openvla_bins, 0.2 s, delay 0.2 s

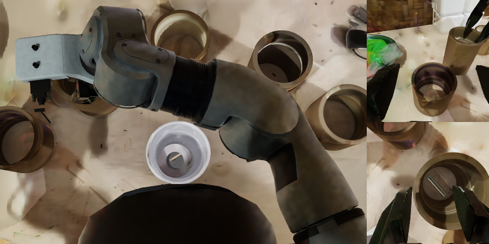R -142 -54 586, -45 20 87, -8 -98 18, 40. L -279 61 526, 28 -87 40, 96 28 -7, 82. Camera 710, 0 -17 -99

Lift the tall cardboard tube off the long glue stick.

126 135 137 127 124 128 120 128 128 128 128 128 128 255
